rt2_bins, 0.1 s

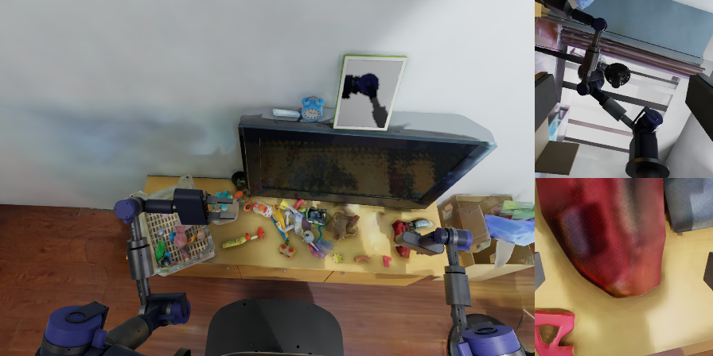R 464 -569 49, 13 -3 -99, -31 -95 -1, 90. L 449 169 464, 0 -100 1, 26 1 97, 74. Camera 56 34 1436, 47 2 -88, 4 -100 0

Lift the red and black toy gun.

0 127 128 127 128 128 128 2 128 128 128 128 128 128 51
